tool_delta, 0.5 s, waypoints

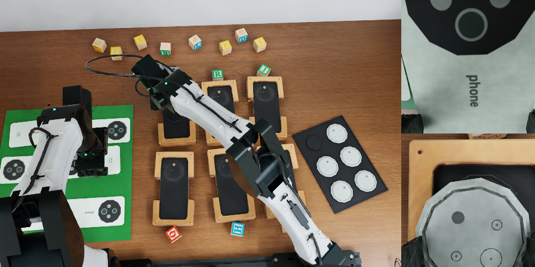R -81 857 445, -3 90 44, 100 0 8, 53. L -252 827 250, 0 100 -1, -9 1 100, 73. Camera 916, 0 93 36, 100 0 0

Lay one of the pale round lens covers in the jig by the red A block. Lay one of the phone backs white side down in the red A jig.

R505502501501501500489 L501500500499500501489
